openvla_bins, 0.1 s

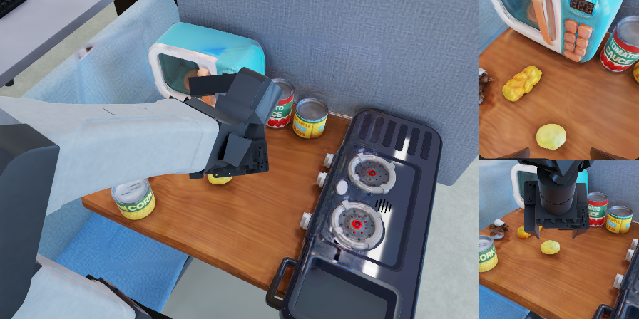R -22 14 635, -7 -7 100, 99 -10 7, 74. Camera 577, 0 -61 -79

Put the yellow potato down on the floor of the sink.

128 131 136 127 128 129 255
